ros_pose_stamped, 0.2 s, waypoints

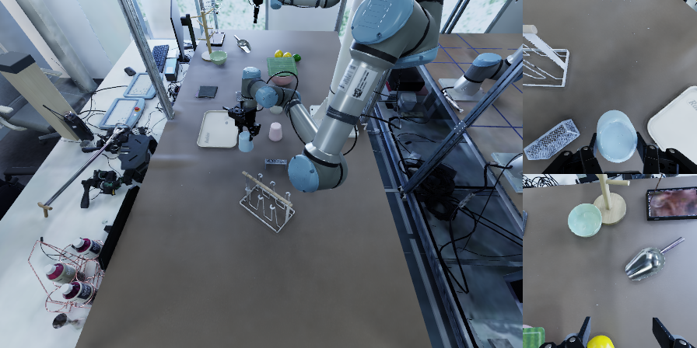R 496 -766 245, 15 7 -99, -3 -100 -7, 88. L 490 288 151, 12 19 -97, 82 -57 -1, 61. Camera 376 1125 1004, 3 -58 -81, -100 -4 -1
right_pose: {position: {x: 0.4955, y: -0.7660, z: 0.2450}, orientation: {x: -0.996, y: 0.015, z: -0.074, w: 0.036}}
right_gripper: {position: 0.0876}
left_pose: {position: {x: 0.4901, y: 0.2878, z: 0.1508}, orientation: {x: -0.882, y: -0.458, z: -0.100, w: 0.057}}
left_gripper: {position: 0.0615}

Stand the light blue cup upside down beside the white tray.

left_pose: {position: {x: 0.4947, y: 0.1863, z: 0.1099}, orientation: {x: -0.881, y: -0.458, z: -0.102, w: 0.059}}
left_gripper: {position: 0.0210}
